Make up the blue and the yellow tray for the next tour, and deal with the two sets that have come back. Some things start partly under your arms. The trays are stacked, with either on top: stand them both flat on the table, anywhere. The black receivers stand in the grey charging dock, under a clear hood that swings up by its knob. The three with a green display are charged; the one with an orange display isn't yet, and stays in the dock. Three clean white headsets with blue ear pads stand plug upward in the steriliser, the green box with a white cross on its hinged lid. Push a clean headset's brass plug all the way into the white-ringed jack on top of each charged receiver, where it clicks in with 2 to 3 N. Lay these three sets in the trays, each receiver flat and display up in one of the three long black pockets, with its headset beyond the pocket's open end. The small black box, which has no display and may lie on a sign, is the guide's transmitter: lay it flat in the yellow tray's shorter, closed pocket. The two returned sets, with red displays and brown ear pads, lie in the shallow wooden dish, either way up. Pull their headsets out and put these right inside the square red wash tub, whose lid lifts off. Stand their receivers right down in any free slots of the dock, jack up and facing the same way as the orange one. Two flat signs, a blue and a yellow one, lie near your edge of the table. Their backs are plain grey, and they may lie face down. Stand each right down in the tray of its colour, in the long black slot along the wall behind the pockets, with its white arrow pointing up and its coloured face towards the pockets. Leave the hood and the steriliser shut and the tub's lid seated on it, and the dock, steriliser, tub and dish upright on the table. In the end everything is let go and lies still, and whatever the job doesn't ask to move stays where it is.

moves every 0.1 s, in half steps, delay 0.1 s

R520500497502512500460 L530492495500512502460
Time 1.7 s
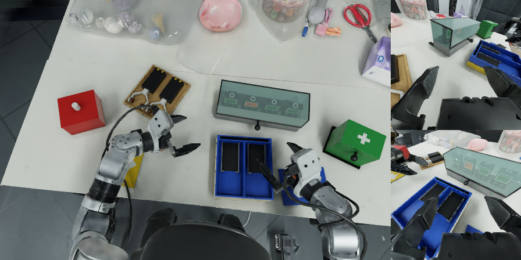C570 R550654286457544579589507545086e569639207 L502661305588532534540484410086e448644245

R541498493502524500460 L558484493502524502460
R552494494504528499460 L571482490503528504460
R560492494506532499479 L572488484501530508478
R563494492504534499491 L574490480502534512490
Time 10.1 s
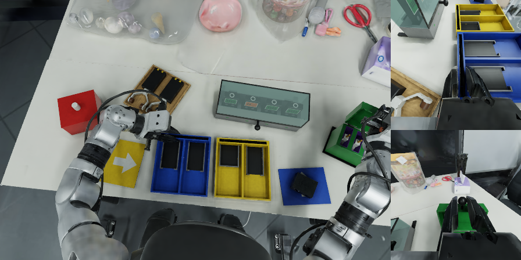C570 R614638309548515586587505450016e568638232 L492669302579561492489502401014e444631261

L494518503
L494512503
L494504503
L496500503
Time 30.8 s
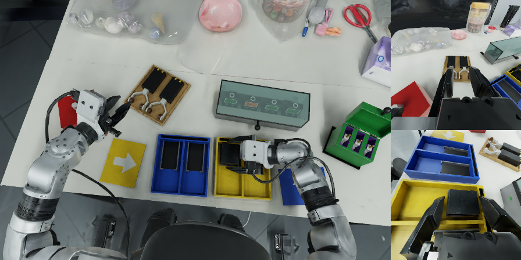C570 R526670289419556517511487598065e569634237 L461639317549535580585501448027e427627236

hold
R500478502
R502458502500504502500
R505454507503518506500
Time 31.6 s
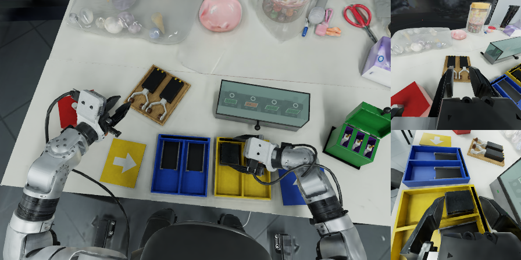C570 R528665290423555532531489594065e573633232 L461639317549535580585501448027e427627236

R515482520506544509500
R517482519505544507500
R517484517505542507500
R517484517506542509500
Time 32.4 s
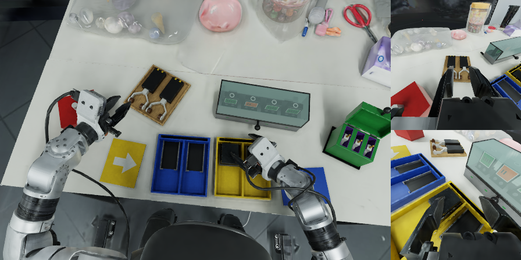C570 R533664295447548570577491564065e570639221 L461639317549535580585501448027e427627236

R521488515503542508500
R518488513503542508500
R518490513505542507500
R518490511503542508500
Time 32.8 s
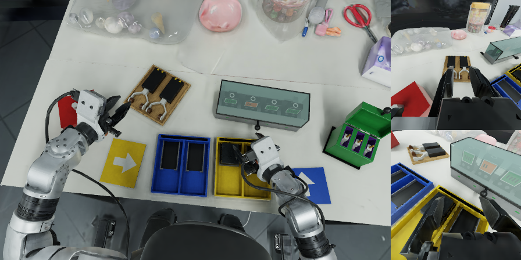C570 R536663297466546582591494541065e565643218 L461639317549535580585501448027e427627236

R520492511503544506500
R520492509503544506500
R520494509503542506500
R520494509503540506500
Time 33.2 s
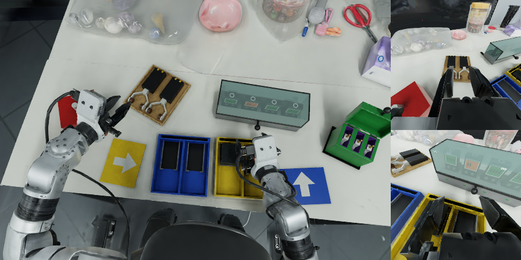C570 R539663299488544589599498515065e557648218 L461639317549535580585501448027e427627236

R517494507503538504500
R513494506502528502500
R511492506503528504500
R511490508505530503500
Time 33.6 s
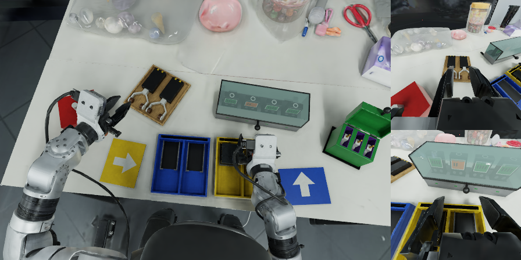C570 R542663301506544589600501492065e550650219 L461639317549535580585501448027e427627236

R507492507505526503500
R505494505504514499500
R499492504
R492492503
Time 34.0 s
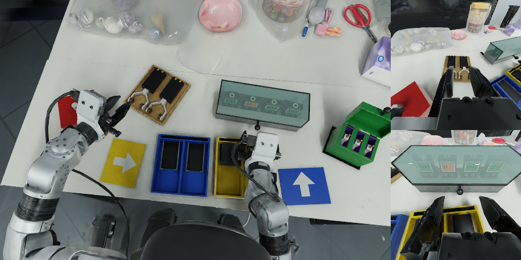C570 R544663301519544588598502478065e545651220 L461639317549535580585501448027e427627236

R490490504
R488492504
R488492504
R490492502
R494496501
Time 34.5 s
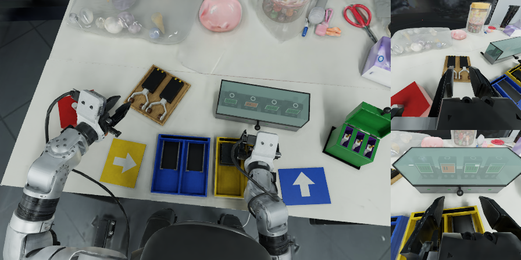C570 R544662302519543588598502478065e545651220 L461639317549535580585501448027e427627236

R496496501
hold
hold
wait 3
R504508510500500502467
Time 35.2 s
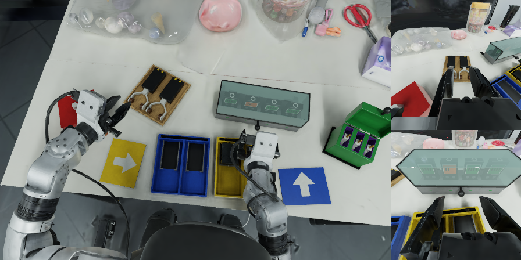C570 R543662302518543589598502479065e545651221 L461639317549535580585501448027e427627236

R505512519500500502467
R506518523500500502480
R509512515
R508510511
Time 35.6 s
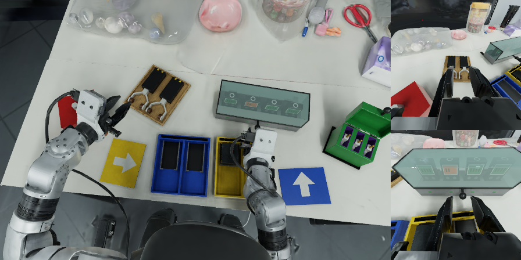C570 R543663305517542589598504479032e545651222 L461639317549535580585501448027e427627236

R506508513
R507510515
R509512515502502500500
R509512515
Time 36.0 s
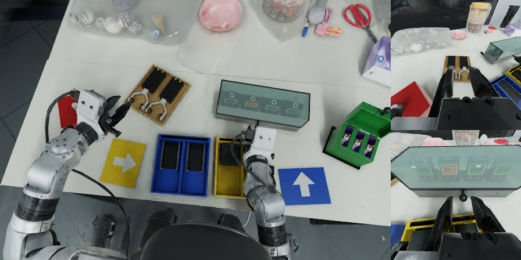C570 R544665307517542589598504479032e545651223 L461639317549535580585501448027e427627236

R506508513
R503504508
R505500503
R502500502
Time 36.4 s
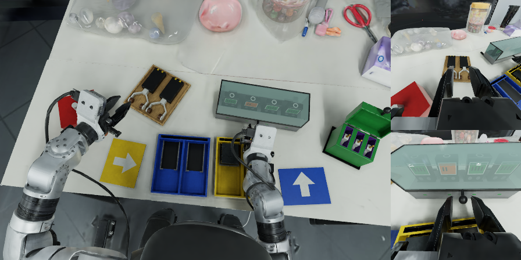C570 R544666308518541589598504478032e545651224 L461639317549535580585501448027e427627236

hold
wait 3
R502500500500500500479
R502500500500500500479
R500500500500500500488
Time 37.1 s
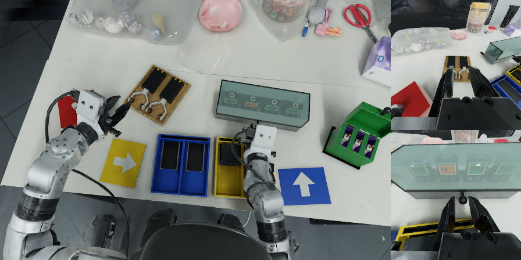C570 R545666309518541589598504478020e545650224 L461639317549535580585501448027e427627236

R498500500500500502495
R498500500500500502495
R500500500500500500495
R500500500500500500505
hold
R501470504504500499500
R501442508510500498500
R505420517516500497500
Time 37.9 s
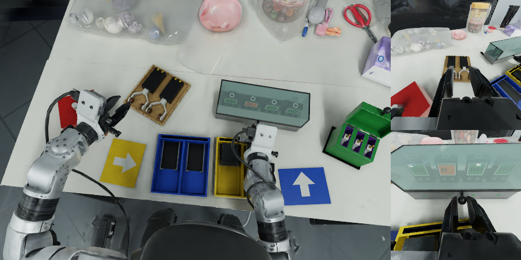C570 R545665309518541589598504478016e545650225 L461639317549535580585501448027e427627236

R507412527518500497500
R508418539516500499500
R510426547516500497500
R511440555516500497500
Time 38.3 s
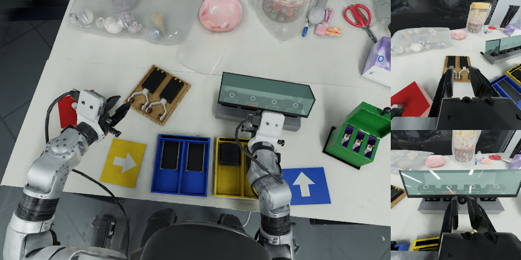C570 R546652314519533592598504479016e546649231 L461639317549535580585501448027e427627236

R514446563516500497500
R515460564514500500500
R512474559512500500500
R512482549510502498500
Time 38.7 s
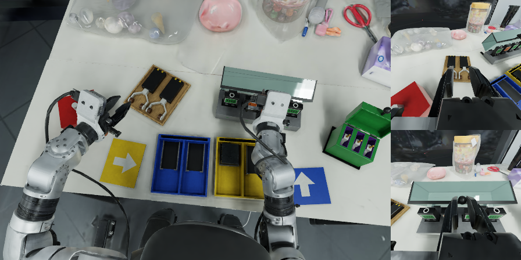C570 R548643325519525595598505479016e547645240 L461639317549535580585501448027e427627236

R507490529506502499500
R506496525504500497500
R506496525506500497500
R506498525
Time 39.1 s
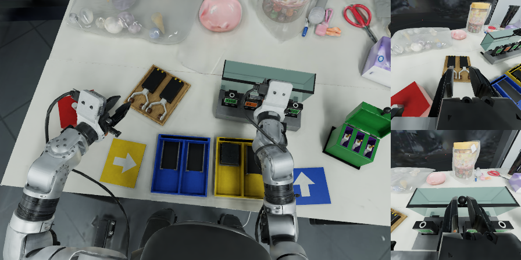C570 R549642331519521596598505479016e547642244 L461639317549535580585501448027e427627236

R506500521
R505500519502500498500
R505500517
R505500517502500498500
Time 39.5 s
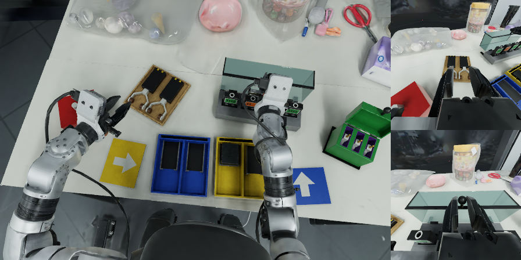C570 R550642334519519596598505479016e547641246 L461639317549535580585501448027e427627236

R505500517502500498500
R504500512
R503500506
hold
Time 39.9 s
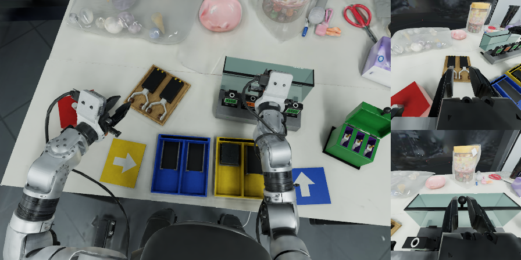C570 R550642337519518597598506479016e547640248 L461639317549535580585501448027e427627236

hold
hold
R502498500500502498516
R502498500500502500516
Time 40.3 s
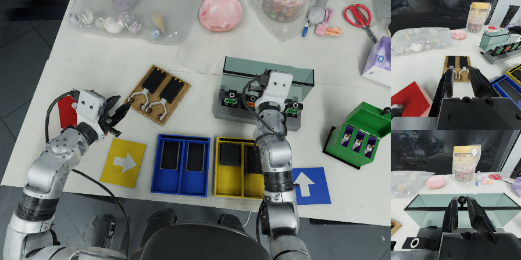C570 R550642337519518596598505480018e547640248 L461639317549535580585501448027e427627236

R502496500502502500511
R500496500
hold
hold
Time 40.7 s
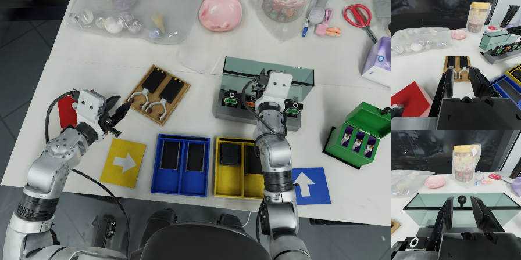C570 R550642337520518596598505479031e547640248 L461639317549535580585501448027e427627236

hold
R497494480
R493492459
R515492445496502501500
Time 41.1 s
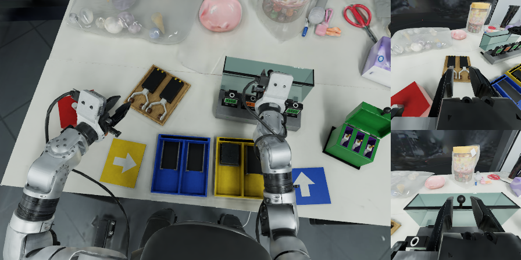C570 R551642335521517596597505478031e548641246 L461639317549535580585501448027e427627236

R535490444492506503500
R541492455492506503500
R550498457490508504500
R560502456488510504500
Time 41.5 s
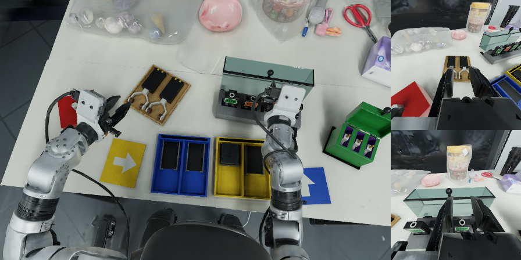C570 R556640326524520595597505475031e550644241 L461639317549535580585501448027e427627236

R566502455489512506500
R568508454487512506500
R570514454487512506500
R568516454487510504500
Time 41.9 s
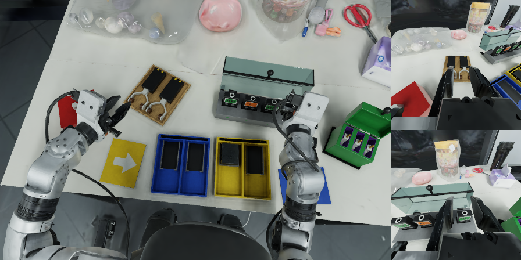C570 R567640319530527592594505467031e554644238 L461639317549535580585501448027e427627236

R566520455489510506500
R568522454489510506500
R564524457489510506500
R566524457489512506500
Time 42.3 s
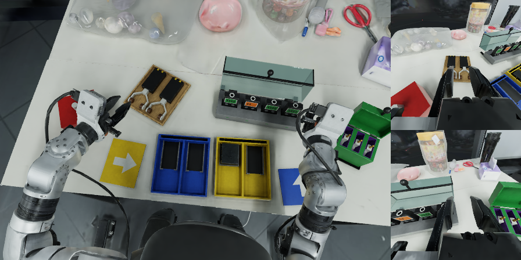C570 R579642311536533587592505460031e558644234 L461639317549535580585501448027e427627236

R566528455489512506500
R562528457489510506500
R542522471490506504500
R535520476492506503500
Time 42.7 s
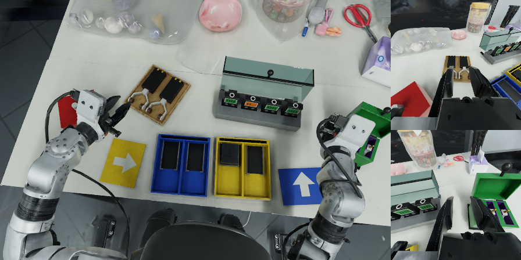C570 R590646304541538583589504454031e562643230 L461639317549535580585501448027e427627236

R533522476492506503500
R534520474492506503500
R529516479494504503500
R525514482494504503500
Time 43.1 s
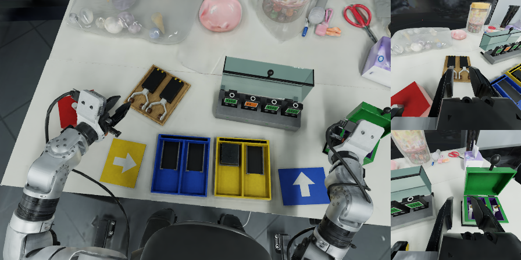C570 R594648301543542580587504452031e564643228 L461639317549535580585501448027e427627236

R522514484496504503500
R520512485
R520512485496504503500
R520510485
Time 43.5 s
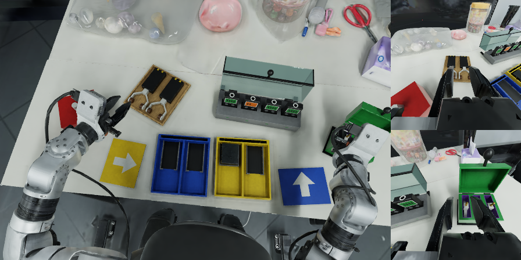C570 R597649299544543579587504450031e564643226 L461639317549535580585501448027e427627236

R518510487
R513508490
R509506492
R507504493
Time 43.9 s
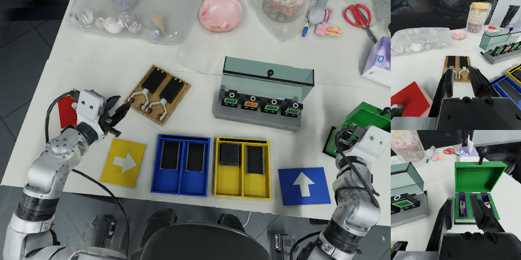C570 R599650298544544578586504449031e565642226 L461639317549535580585501448027e427627236

R507504493
R507504493
R505506495
R503504495
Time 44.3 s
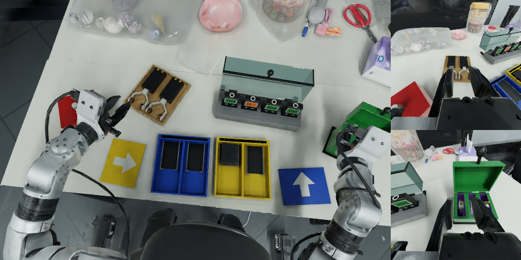C570 R599650298544544578586504449031e565642225 L461639317549535580585501448027e427627236

hold
hold
hold
hold
R501510504500500500487
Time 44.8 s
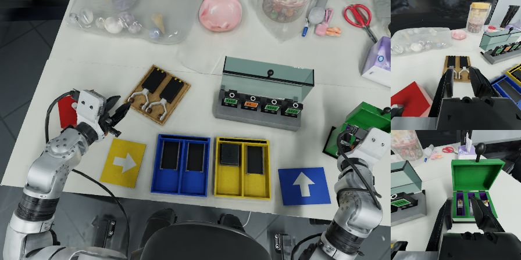C570 R600651297544545578586504449031e566642225 L461639317549535580585501448027e427627236

R501518506500500500487
R503524508498500500492
R501518504
R501518504
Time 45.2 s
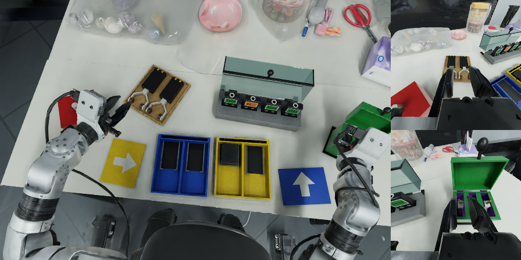C570 R600653298544545578586504449019e565642225 L461639317549535580585501448027e427627236

R501516506
R501520506
R499522506
R499518504
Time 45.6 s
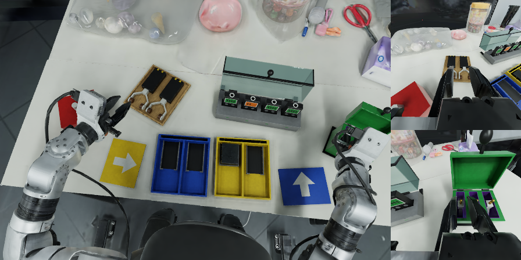C570 R601655299544545578586504449019e565642225 L461639317549535580585501448027e427627236

R498512502
R498508500
R498506500
R498506500
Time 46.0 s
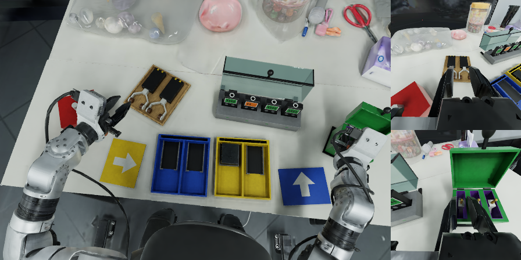C570 R601656299544545578586504449019e565643225 L461639317549535580585501448027e427627236

R498506500
hold
hold
hold
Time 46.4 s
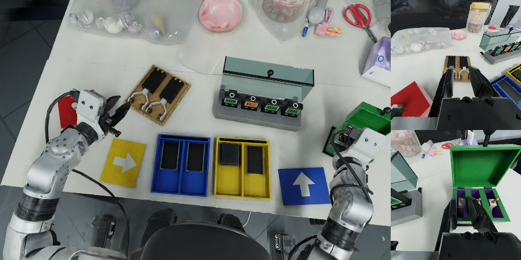C570 R600657299544545578586504449019e565643225 L461639317549535580585501448027e427627236

hold
R500500500500500502481 L530502497507510495540
R500500500500500502481 L562506492513520490540
R500500500500500502494 L569506491514524490526
L577504489514528490507
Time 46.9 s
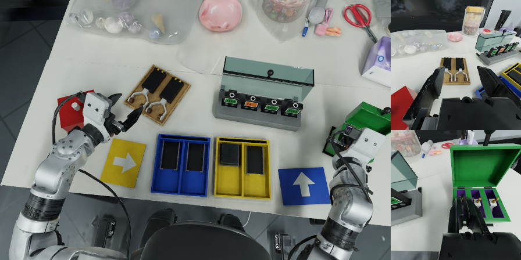C570 R600657299544545578586504449004e565643225 L467640316555530578582499443064e429630236

L581504489514530488500
L573506490512526488500
R500474500 L575510488513526490500
R498448502 L579510487514528490500
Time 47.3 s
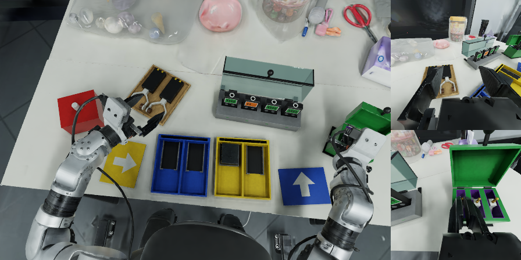C570 R601657299544546577586505449004e565643225 L480640315569519570572498431067e433634238

R498438502 L573510488514526490500
R500434500 L577510485514528488500
R500432498 L583510484514530488500
R498436498 L575508488514526490500
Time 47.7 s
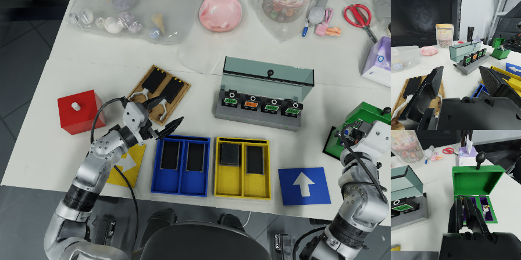C570 R601647300544546577586505449004e567640229 L493641313580507560560499420067e438639241

R482454501501494506496 L577512485514528490500
R466466505502488512496 L582510482514530488500
R462474506502488514496 L576508483512528488500
R451486510503484518496 L578510481514528490500
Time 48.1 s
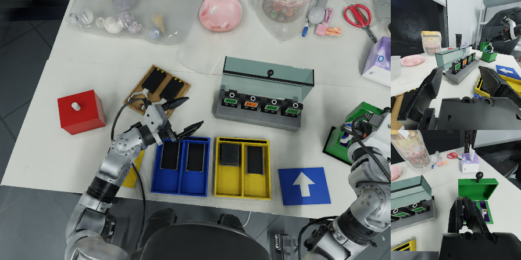C570 R597638300539547580587509452004e568637234 L506642312588496547547502412067e447643246

R439496512502478522496 L584512480514530488500
R441498514502478522496e500496510 L580510481514528490500
R434496515504476526496e498494511 L548506486509518494500
R422496519505472532496 L524504488504510499500
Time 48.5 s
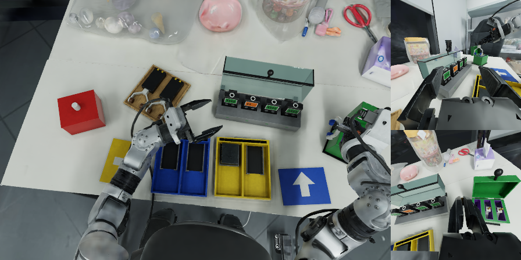C570 R588637302524550583590521462004e567636238 L517644310593487534535505407067e455645250

R441496514504480522496 L514498490502506500500
R436496515504476524496 L517494491502506500500
R426498516503474528496 L515494491502506500500
R440496516504478522496 L515494491502506500500
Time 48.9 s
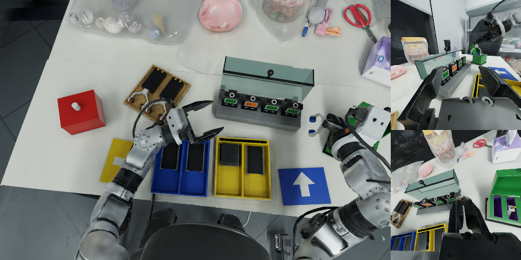C570 R578637304506550586590535473004e566636239 L518645310594487533534506406067e456645251

R436496515504476524496 L511496494
R426496518505474528496 L508496497
R439496514504478522496e505498495 L504496497
R437494512504478524496e509498490
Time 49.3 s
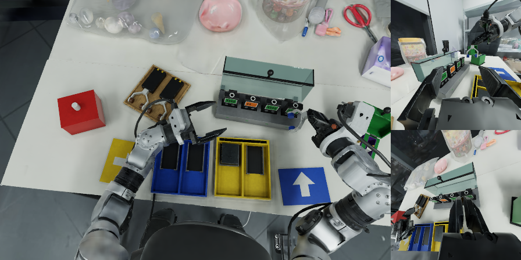C570 R567636306487548587586549486004e565636240 L520644309594486531532507405067e457645251

R426494516505474528496
R434494515504478524496
R436496515502478524496
R428492516505474528496e502496502
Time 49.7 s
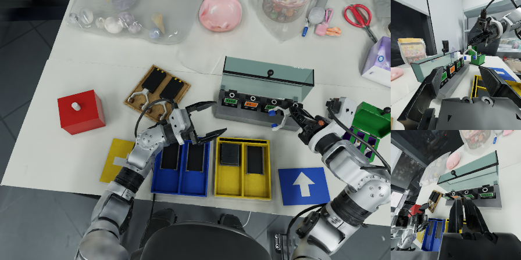C570 R557636308471544585580560497004e565636240 L520644309594486531532507405067e457645251

R441494514504478524496e509496494
R445494511504480522496
R441494512504480524496
R441494512504480524496
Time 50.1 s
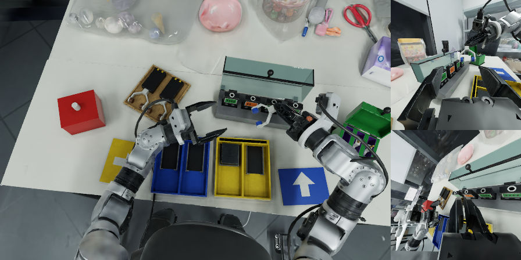C570 R548636310454538581571570507004e565636240 L520644309594486530532507405067e457645251

R463494508502488514496
R469496507502490512496
R469494507502490512496e502496502
R469494509502490512496e505494503
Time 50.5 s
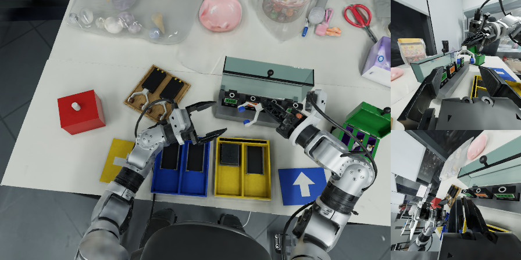C570 R541635311445532577563577513004e564636242 L520644309594486530532507405067e457645251

R473494507502490510496
R475492506504492512496
R479492506504492510496
R481492505503494508496
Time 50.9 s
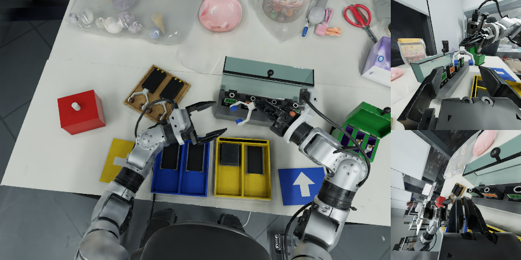C570 R537635312440528574558580516004e564636242 L520644309594486530532507405067e457645251

R479494506501494508496
R483492505503494506496
R490494504
R494494503
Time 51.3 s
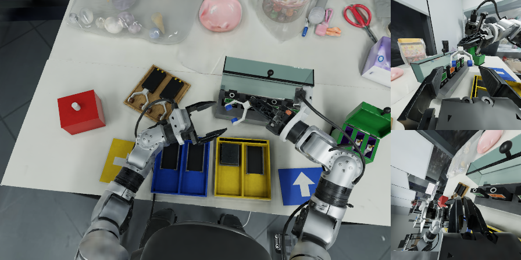C570 R535635312436526573554582518004e563636243 L520644309594486530532507405067e457645251

R498494502
R498492502
R498492502
R498494502
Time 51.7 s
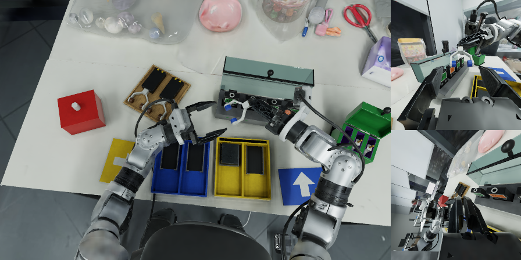C570 R534635312436526572554582519004e563636243 L520644309594486530532507405067e457645251

R498496500
hold
hold
hold
